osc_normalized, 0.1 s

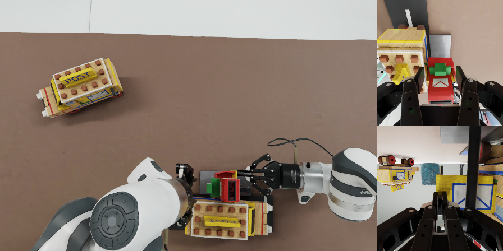R 420 -171 115, 5 97 -25, -100 5 -1, 9. L 380 -15 225, 1 -33 -94, 100 -3 2, 52. Camera 450 10 878, 15 -2 -99, 0 -100 2

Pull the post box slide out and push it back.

[0.000, 0.000, 0.000, 0.000, 0.000, 0.000, 1.00, 0.000, -0.022, -0.013, 0.000, 0.000, 0.000, -0.19]
